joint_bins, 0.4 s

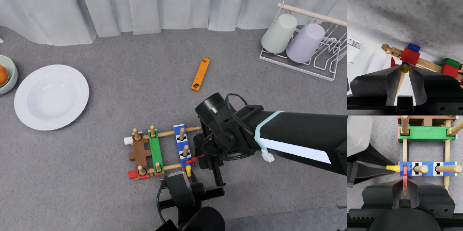R joints 19 108 51 -22 -16 116, 288 -102 86, 4 31 -95, 100 -10 1, 7. L joints -64 133 40 58 -43 -50, 259 -74 52, 84 -28 -47, 10 92 -39, 13. Camera 157 6 756, 36 -11 -92, -29 -96 1

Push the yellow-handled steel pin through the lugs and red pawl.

127 128 128 128 128 127 0 129 128 129 128 129 129 0
